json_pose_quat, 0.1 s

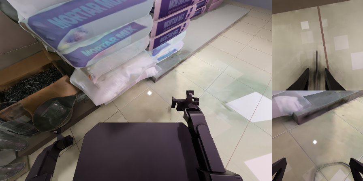R 453 -267 263, 85 -8 -52, -2 -99 13, 99. L 215 530 16, 27 15 -95, 50 -86 0, 23. Base. Camera 220 23 770, 50 0 -87, 0 -100 0
{"right": {"position": [0.453, -0.267, 0.263], "rotation": [0.062, 0.872, 0.025, 0.485], "gripper": 0.099}, "left": {"position": [0.215, 0.530, 0.016], "rotation": [0.040, -0.953, -0.258, -0.152], "gripper": 0.023}, "base": [0.000, 0.000, 0.000]}

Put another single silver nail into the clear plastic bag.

{"right": {"position": [0.454, -0.267, 0.263], "rotation": [0.062, 0.872, 0.024, 0.486]}, "left": {"position": [0.215, 0.530, 0.015], "gripper": 0.024}}
